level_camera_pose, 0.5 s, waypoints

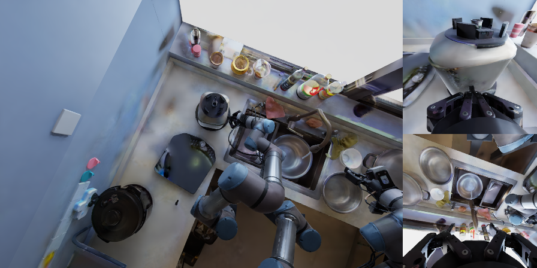R 661 844 -56, 4 88 48, -99 -2 13, 87. L 170 1251 255, -62 72 30, 44 0 90, 0. Camera 1358, -1 99 12, 100 1 0
R665711236504588548401498513087 L542813314438572530544500590000

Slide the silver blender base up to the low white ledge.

R665711236504588548401498513088 L538807312438572531545500589000
